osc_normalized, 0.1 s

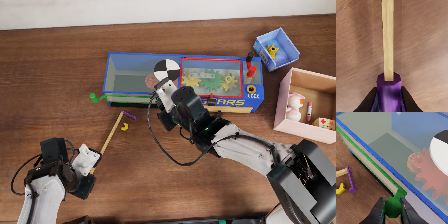R 365 38 125, 63 53 -58, 64 -77 0, 16. L 155 277 31, 9 -5 -99, -44 -90 0, 20. Camera 28 23 885, 37 -1 -93, -5 -100 -1

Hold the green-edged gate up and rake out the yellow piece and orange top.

[0.000, 0.000, 0.000, 0.000, 0.000, 0.000, 0.78, 0.008, -0.009, -0.008, 0.012, 0.017, 0.014, 0.84]
